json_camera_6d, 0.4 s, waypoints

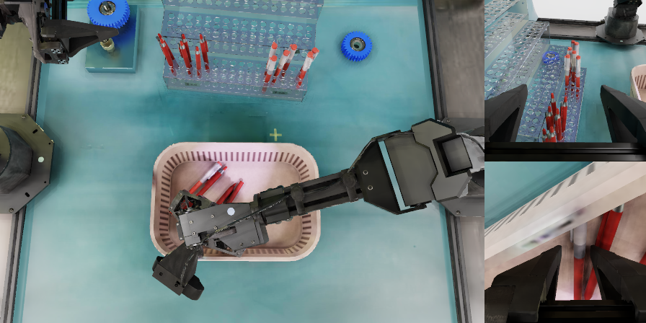R -46 115 768, 10 11 99, -84 -53 14, 24. L -197 -224 581, 98 -6 16, 9 97 -22, 62. Camera 793, 2 -21 -98
{"right": {"position": [-0.046, 0.115, 0.768], "rotation": [-0.538, 0.842, -0.035, -0.837, -0.528, 0.145], "gripper": 0.024}, "left": {"position": [-0.197, -0.224, 0.581], "rotation": [0.147, -0.236, -0.961, 0.092, 0.970, -0.224], "gripper": 0.062}}

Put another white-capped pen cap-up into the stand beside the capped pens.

{"right": {"position": [-0.045, 0.113, 0.771], "rotation": [-0.538, 0.842, -0.030, -0.835, -0.529, 0.151], "gripper": 0.020}, "left": {"position": [-0.197, -0.224, 0.582], "rotation": [0.147, -0.237, -0.960, 0.093, 0.970, -0.226], "gripper": 0.063}}
